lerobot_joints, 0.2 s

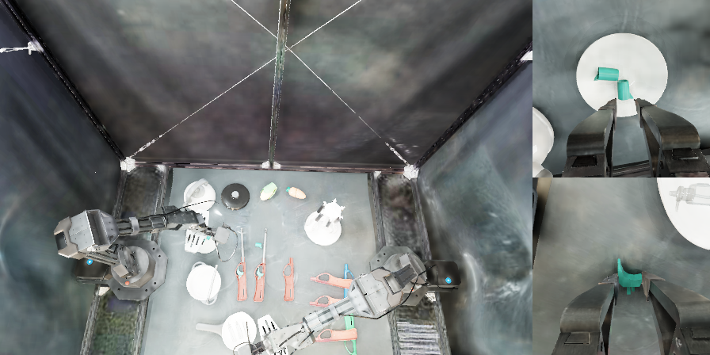R joints 26 37 -12 -2 65 0, -215 -17 16, 0 1 -100, 89 45 1, 21. L joints 27 -7 50 2 48 39, 115 256 44, 0 0 -100, -98 21 1, 17. Camera -206 45 1264, 42 -2 -91, 2 -100 3
{"right_j1.pos": 25.7, "right_j2.pos": 37.3, "right_j3.pos": -12.4, "right_j4.pos": -1.6, "right_j5.pos": 65.1, "right_j6.pos": 0.2, "right_grip.pos": 33, "left_j1.pos": 27.3, "left_j2.pos": -7.4, "left_j3.pos": 49.9, "left_j4.pos": 1.5, "left_j5.pos": 48.3, "left_j6.pos": 39.1, "left_grip.pos": 27}

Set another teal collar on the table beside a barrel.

{"right_j1.pos": 25.7, "right_j2.pos": 37.3, "right_j3.pos": -12.4, "right_j4.pos": -1.6, "right_j5.pos": 65.1, "right_j6.pos": 0.2, "right_grip.pos": 20, "left_j1.pos": 27.4, "left_j2.pos": -4.8, "left_j3.pos": 51.1, "left_j4.pos": 1.3, "left_j5.pos": 44.8, "left_j6.pos": 40.0, "left_grip.pos": 28}
